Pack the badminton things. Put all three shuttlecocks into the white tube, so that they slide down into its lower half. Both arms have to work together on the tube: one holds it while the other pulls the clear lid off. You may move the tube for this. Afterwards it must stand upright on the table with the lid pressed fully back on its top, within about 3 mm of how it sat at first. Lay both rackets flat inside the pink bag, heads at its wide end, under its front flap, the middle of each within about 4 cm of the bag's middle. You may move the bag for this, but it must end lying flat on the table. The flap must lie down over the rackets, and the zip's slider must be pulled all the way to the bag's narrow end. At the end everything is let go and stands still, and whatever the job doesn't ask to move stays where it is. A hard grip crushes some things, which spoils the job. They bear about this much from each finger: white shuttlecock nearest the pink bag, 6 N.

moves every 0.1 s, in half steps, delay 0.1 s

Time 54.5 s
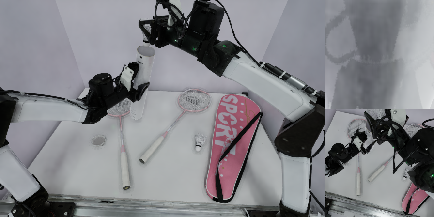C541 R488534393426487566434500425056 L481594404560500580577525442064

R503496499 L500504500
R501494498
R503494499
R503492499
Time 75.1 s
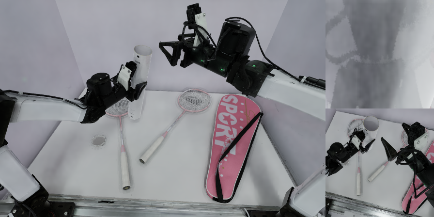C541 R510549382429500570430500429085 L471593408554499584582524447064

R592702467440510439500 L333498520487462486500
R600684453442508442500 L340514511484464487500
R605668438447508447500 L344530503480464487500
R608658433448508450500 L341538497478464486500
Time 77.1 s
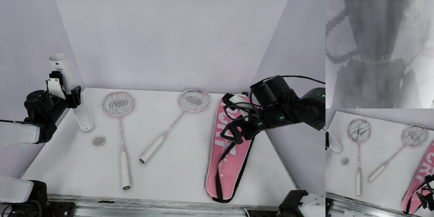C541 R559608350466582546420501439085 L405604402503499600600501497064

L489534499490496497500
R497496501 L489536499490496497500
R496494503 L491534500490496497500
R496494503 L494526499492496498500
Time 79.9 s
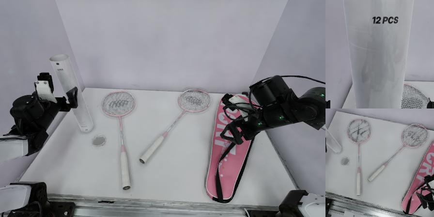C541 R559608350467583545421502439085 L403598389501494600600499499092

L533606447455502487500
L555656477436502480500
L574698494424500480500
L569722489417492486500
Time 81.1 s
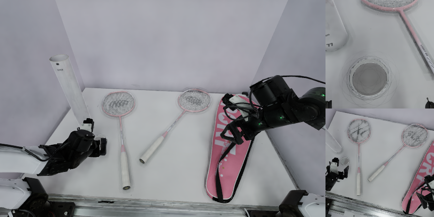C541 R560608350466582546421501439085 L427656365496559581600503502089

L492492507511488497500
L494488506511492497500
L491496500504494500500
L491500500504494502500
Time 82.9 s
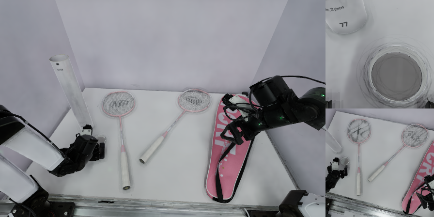C541 R560608350466582546421501439085 L421665370487560579599507512089

L533492565516510486500
L528498553515510490500
L522496539510508494500
L517496527506508497500
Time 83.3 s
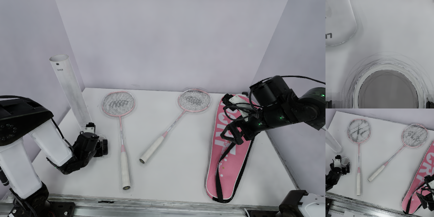C541 R560608350466582546421501439085 L424668378491555583599501511089

L513494518503508499494
L511494517501508498494
L509494516501506498488
L509494516501506498488
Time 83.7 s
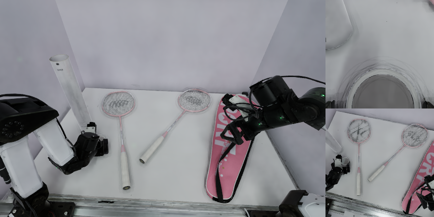C541 R560608350466582546421501439085 L424668378492555583600501509082

L509494514501504498488
L508496511501504498488
L504498505500502500488
L502500501500500500488
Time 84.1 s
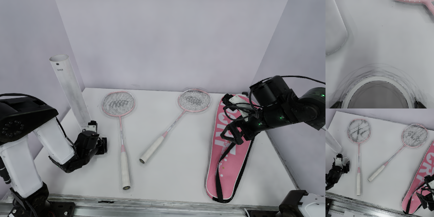C541 R560608350466582546421501439085 L425667380494555583600500507065

L500500500500500500488
L500500500500500500494
L500500500500500500494
L500500500500500500494
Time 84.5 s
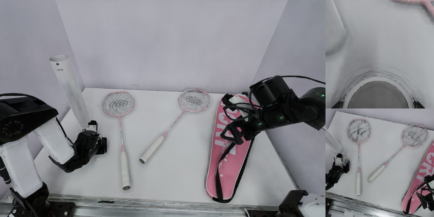C541 R560608350466582546421501439085 L425667380494555583600500507065

L500500500500500500504
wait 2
L500462500
L499422502
L501380507
L502358513
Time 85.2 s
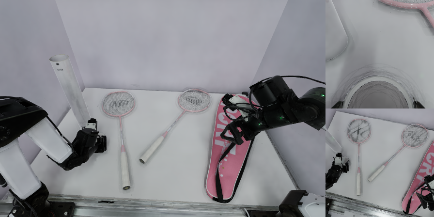C541 R560608350466582546421501439085 L427656382496551586600497507065

L498370508488500505500
L490392502477502513500
L481396485472504515500
L472388472475504514500
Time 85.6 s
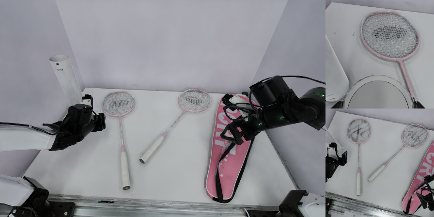C541 R560608350466582546421501439085 L428629388497548588600495507065

L460382447476504510500
L453382430479506509500
L448386418479506509500
L446390415479506509500
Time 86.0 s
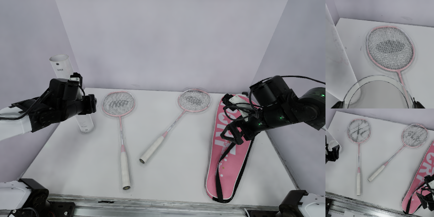C541 R560608350466582546421501439085 L423604383498549587600495506065

L445388425479508509500
L441386437479508509500
L451410460482508509500
L465438481483510507500
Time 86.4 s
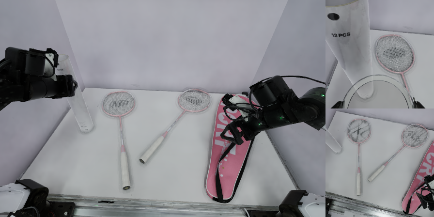C541 R560608350466582546421501439085 L413579376496549587600496506065

L479466498480512508500
L483466507484514505500
L483460520489514503500
L482458529494514503500
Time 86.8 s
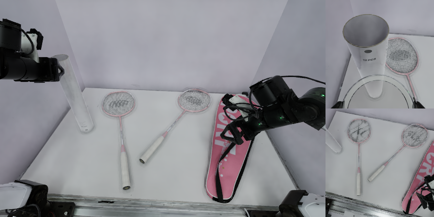C541 R560608350466582546421501439085 L409572378497554584600499505065

L480452533499512502500
L481450540499512502500
L492470528497512501500
L502488510497510501500
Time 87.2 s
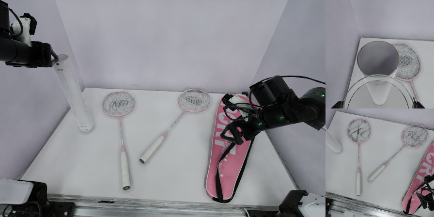C541 R560608350466582546421501439085 L403562386498553585600500503065

L510504494496510500500
L510502490498508499500
L507500490
L506498492
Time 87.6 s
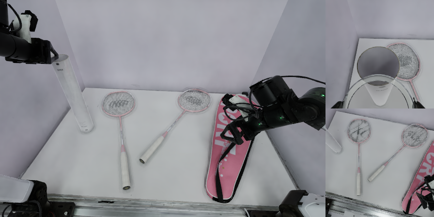C541 R560608350466582546421501439085 L404563386501555584600500499065

L504498493
L502498492
L499496493
L498498495
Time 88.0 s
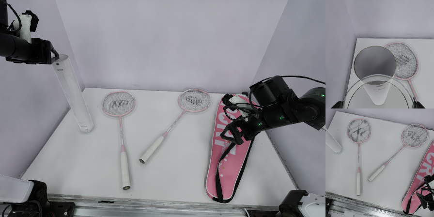C541 R560608350466582546421501439085 L404563385502555584600500498065

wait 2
L499504502
L499504502
L501504503
L501504503
L501504503
L501504503
L499504502
L499506524
L497506548
L497506571
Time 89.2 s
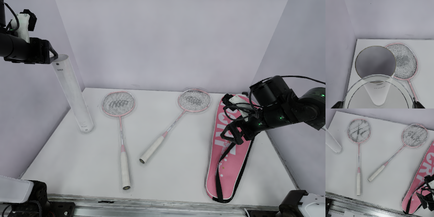C541 R560608350466582546421501439085 L404563385502555584600500498065

L496498584
L497484582509500500500
L497474573513500500500
L498478551514500499500
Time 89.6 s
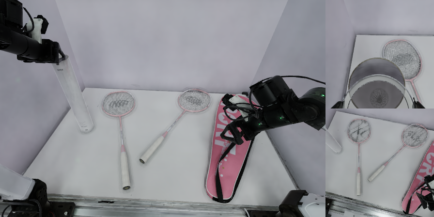C541 R560608350466582545421501439085 L404569397501560580600500499065

L498484533514500499500
L499492520514500499500
L500502513512500499500
L501496507510500498500
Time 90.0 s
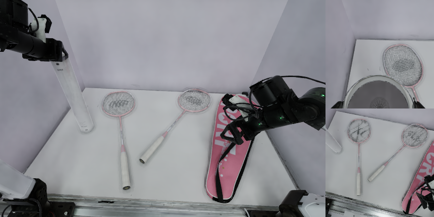C541 R560608350466582545421501439085 L404569401501558582600500499065

L499494502
L499496502
L499496502
L499496502
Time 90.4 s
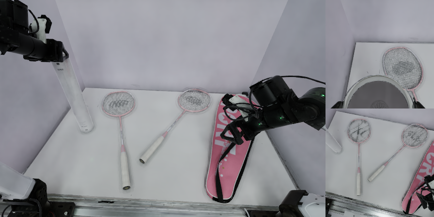C541 R560608350466582545421501439085 L404569401501556583600500499065

L499496502
hold
hold
hold
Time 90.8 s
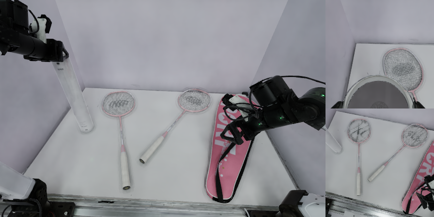C541 R560608350466582545421501439085 L403569402501555583600500499065

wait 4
L500494500
L500492500
L500492500
L500490500
L500488500
L500488500
L500490500
L500490500
L500488500
L500490500
L499492502
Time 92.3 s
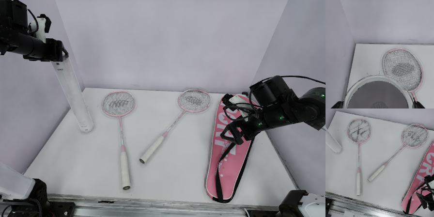C541 R560608350466582545421501439085 L404568401502554584600500498065

hold
L501508503
L500508504
L500506504
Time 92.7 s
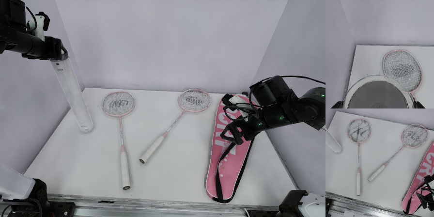C541 R560608350466582545421501439085 L403567401501554584600500498065

L501504503
hold
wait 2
L500502500500500500490
L501504498
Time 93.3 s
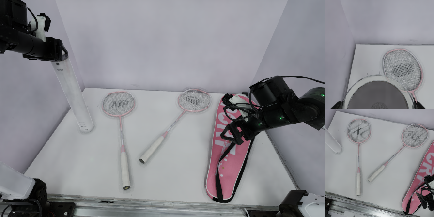C541 R560608350466582545421501439085 L404568402501555584600500498065

L501506498
L499508497
L499512497
L499514497
L499512497
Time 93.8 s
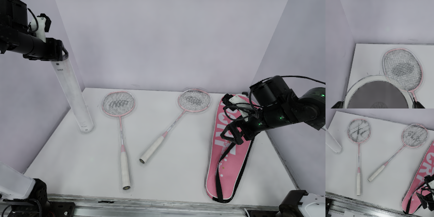C541 R560608350466582545421501439085 L404570402501556583600500498065

hold
L500498496504500500524
L500498496504500500524
L500498496504500500519
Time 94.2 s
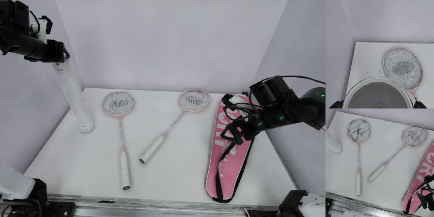C541 R560608350466582545421501439085 L404571402501556583600500498077

L500492496
L499490497
L500492500
hold
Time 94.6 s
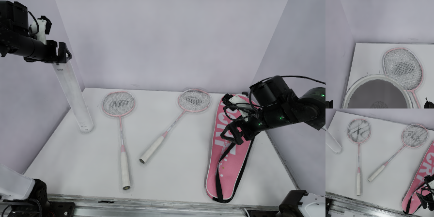C541 R560608350466582545421501439085 L404570401502555584600500498087

L499504502
L499496502
L499486502
L500476500
L500468500
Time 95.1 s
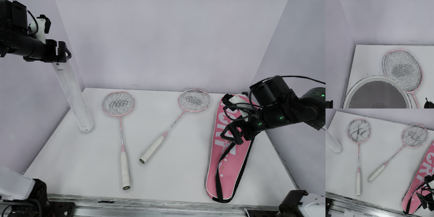C541 R560608350466582545421501439085 L404567401502553585600500498087

L499474502
L499484502490500502500
L501498512496500500485
L500508521502500501485
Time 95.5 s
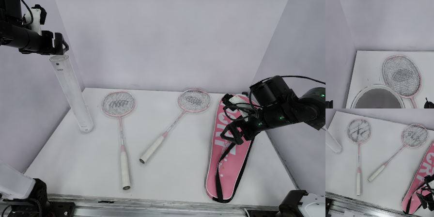C541 R560608350466582545421501439085 L403561402501551586600500499083

L499516527509500500473
L500514534515500501483
L500496534522500501473
L500478534530500500483
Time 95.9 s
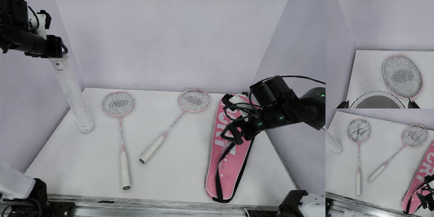C541 R560608350466582545421501439085 L404567406502550586600500498051

L499468524527500501489
L499470515521500500500
L498472508513500500500
L499480502509500500500
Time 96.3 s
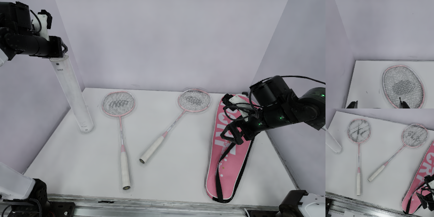C541 R560608350466582545421501439085 L404565409502542591600500498040

L498488499
L498492499
L498494499
hold
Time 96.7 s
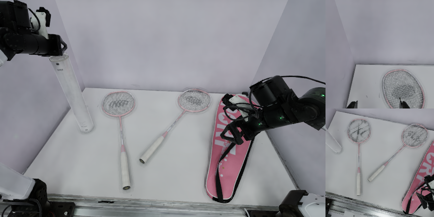C541 R560608350466582545421501439085 L404564409502540592600500498040

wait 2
L500508500
L500518500
L501526498
L500526500
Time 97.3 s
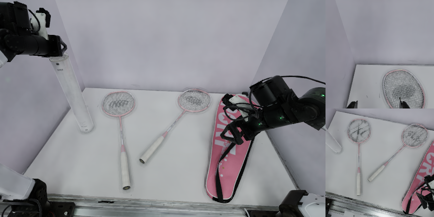C541 R560608350466582545421501439085 L403565409502540592600500498040

L502520501
L501514503
L501514503
L501522503
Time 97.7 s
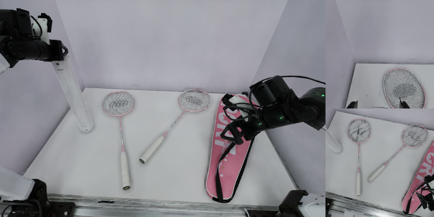C541 R560608350466582545421501439085 L403568409502539592600500498040

L501528503
L501534503
L499534502493500501500
L499534502491500500500
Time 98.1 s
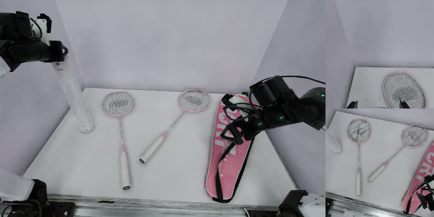C541 R560608350466582545421501439085 L404568409502535594600500498040

L499534502488500501500
L500536500488500501500
L502536501488500501500
L502536501488500501500
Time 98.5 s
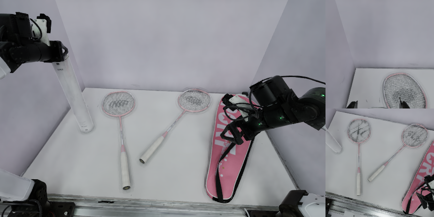C541 R560608350466582545421501439085 L403568409502534594600500498040

L502534501487500500500
L500534500487500500500
L501532498487500500500
L501532498488500501500
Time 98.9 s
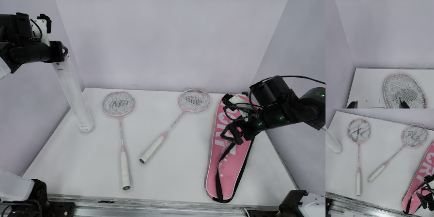C541 R560608350466582545421501439085 L403568409502534594600500498040

L500530500488500501500
L501518503493500501500
L501518503493500501500
L501518503493500501500
L501518503493500501500
L502516501494500499500
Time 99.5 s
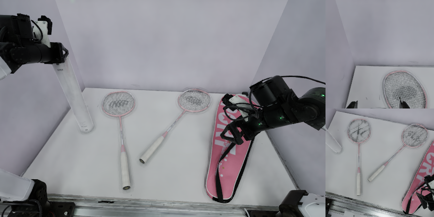C541 R560608350466582545421501439085 L403569409502536593600500498040

L502516501
L500516500
L500514500
L502516501
L500516500
L500514500
L500514500
L502514501
L500514500
L500514500
R506526531491516513493 L500490500
R516552560482532525493 L500468500
R528576585476546537487 L500444500
R527582594476550546492 L501424494
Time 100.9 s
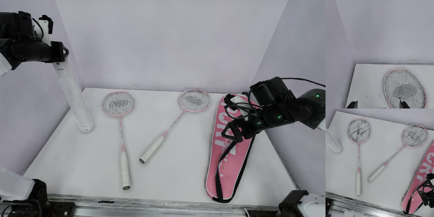C541 R563613354468584544415495447077 L403569410501540592600500499040

R530572588481550553487 L519402490506506501500
R536560587485550558492 L536380487513510500500
R546556581489550560487 L586382482523524499500
R551556575491550561492 L631394479527536496500
